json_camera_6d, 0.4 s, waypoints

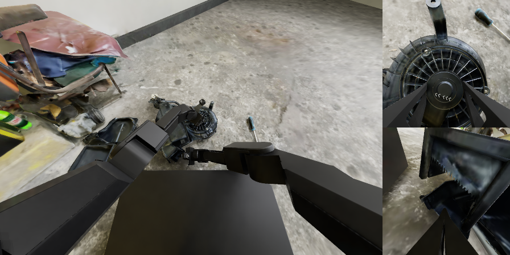R -75 182 716, -90 12 42, 0 -96 28, 0. L 49 -57 722, 47 14 87, 65 61 -45, 65. Base. Camera 751, 0 -50 -87
{"right": {"position": [-0.075, 0.182, 0.716], "rotation": [-0.441, -0.252, -0.862, 0.002, -0.960, 0.279], "gripper": 0.000}, "left": {"position": [0.049, -0.057, 0.722], "rotation": [0.599, -0.776, -0.197, 0.651, 0.615, -0.446], "gripper": 0.065}, "base": [0.000, 0.000, 0.000]}

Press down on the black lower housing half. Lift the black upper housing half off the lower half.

{"right": {"position": [-0.073, 0.183, 0.721], "rotation": [-0.456, -0.241, -0.857, -0.002, -0.962, 0.272], "gripper": 0.000}, "left": {"position": [0.052, -0.069, 0.717], "rotation": [0.574, -0.791, -0.214, 0.661, 0.601, -0.449], "gripper": 0.023}, "base": [0.000, 0.000, 0.000]}
